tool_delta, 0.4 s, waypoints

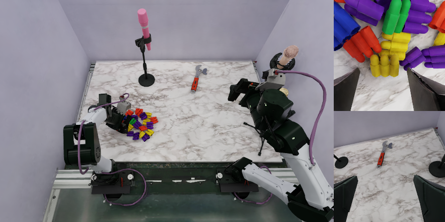R 291 544 420, 3 15 99, 98 18 -6, 87. L -246 919 428, 33 91 25, 84 -17 -51, 70. Camera 947, 0 86 51, 100 0 0

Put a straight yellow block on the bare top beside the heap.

R500500500 L499501501500499500499
